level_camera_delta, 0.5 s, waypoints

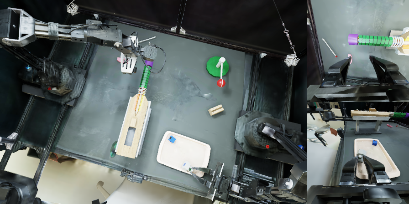R 171 894 -73, -89 28 36, 36 -7 93, 14. L -82 794 379, 20 98 4, -13 6 -99, 60. Camera 936, 0 97 25, 100 0 0

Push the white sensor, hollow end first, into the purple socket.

R503492498500500500499 L500500500500500500501
